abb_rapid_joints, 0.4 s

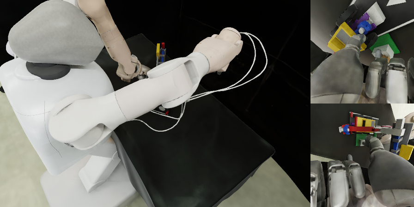R joints 115 -18 -47 41 -58 51 22, 566 -163 271, -49 13 -86, -87 -9 48, 57, tips -53 -64 202, -50 -132 201, -22 -78 97, -3 -80 91, 16 -85 80. L joints 122 -4 -65 105 -2 -42 -24, 431 54 75, -1 -28 -96, 85 50 -16, 44, tips -47 71 197, -46 126 198, -25 78 97, -3 80 93, 15 86 83. Camera -18 -594 950, 36 49 -79, 80 -61 -1
T_ROB_R: MoveAbsJ [114.9,-17.5,-46.7,40.6,-57.5,51.4,21.9], vmax, fine, tool0;
T_ROB_R: g_MoveTo 57.1;
T_ROB_R: Set_thumb [-53.0,-63.8,201.6];
T_ROB_R: Set_index [-49.6,-132.0,200.9];
T_ROB_R: Set_middle [-21.8,-78.3,97.3];
T_ROB_R: Set_ring [-2.6,-79.6,90.7];
T_ROB_R: Set_little [15.7,-85.5,80.2];
T_ROB_L: MoveAbsJ [122.1,-3.7,-65.2,105.4,-2.4,-42.1,-23.6], vmax, fine, tool0;
T_ROB_L: g_MoveTo 43.9;
T_ROB_L: Set_thumb [-47.3,71.2,197.4];
T_ROB_L: Set_index [-46.2,125.9,198.2];
T_ROB_L: Set_middle [-24.6,78.4,97.5];
T_ROB_L: Set_ring [-2.9,80.1,93.4];
T_ROB_L: Set_little [15.0,85.5,82.9];

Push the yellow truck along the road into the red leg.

T_ROB_R: g_MoveTo 59.3;
T_ROB_R: Set_thumb [-52.9,-63.9,201.6];
T_ROB_R: Set_index [-49.3,-131.3,200.8];
T_ROB_L: MoveAbsJ [122.7,-4.7,-65.9,107.0,-2.7,-42.9,-22.8], vmax, fine, tool0;
T_ROB_L: g_MoveTo 42.8;
T_ROB_L: Set_index [-46.2,126.0,198.2];
T_ROB_L: Set_middle [-24.7,78.4,97.4];
